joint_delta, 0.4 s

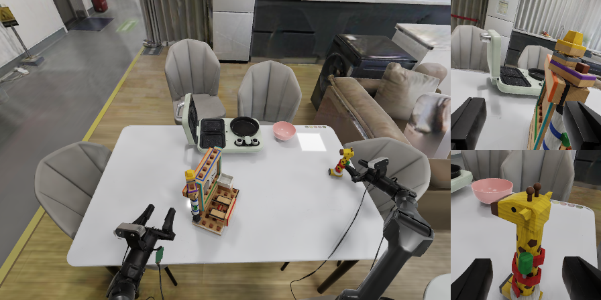R joints -45 136 -103 -90 -60 62, 535 -533 131, 90 33 -27, 35 -93 4, 54. L joints 21 58 -5 46 -63 -43, 272 259 230, 96 -28 5, -29 -93 22, 60. Camera -74 79 875, 69 -4 -73, -3 -100 2

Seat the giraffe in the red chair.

R500500497546492502501 L503494498504501497499
